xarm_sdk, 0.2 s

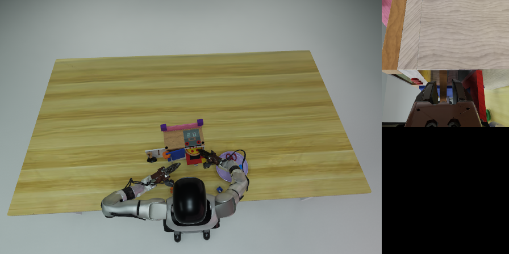R 335 -62 139, 53 85 -2, -1 -2 -100, 17. L 207 52 312, 47 -87 15, -31 0 95, 45. Camera -110 -7 1299, 46 -1 -89, -4 -100 -1
right.set_servo_cartesian([334.8, -61.8, 139.4, -91.1, 0.0, -32.0])
right.set_gripper_position(180)
left.set_servo_cartesian([207.1, 51.9, 311.9, 80.8, -15.8, 30.7])
left.set_gripper_position(482)

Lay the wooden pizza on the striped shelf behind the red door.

right.set_servo_cartesian([336.0, -61.1, 141.3, -90.5, 0.1, -31.9])
right.set_gripper_position(240)
left.set_servo_cartesian([206.8, 51.6, 312.0, 80.8, -15.9, 30.7])
left.set_gripper_position(493)
